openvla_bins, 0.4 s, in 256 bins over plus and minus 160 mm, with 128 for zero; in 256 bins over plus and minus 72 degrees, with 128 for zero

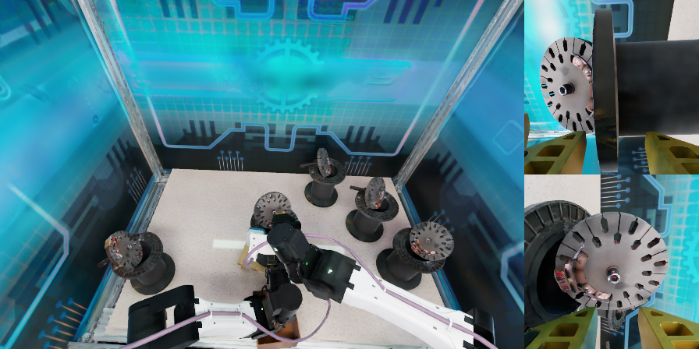R 45 135 676, -21 -35 91, -1 -93 -36, 25. L 40 213 721, -7 -72 69, -5 69 72, 41. Camera 895, 1 -68 -73

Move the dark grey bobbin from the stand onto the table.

128 128 128 128 128 128 68 58 143 130 127 119 119 127
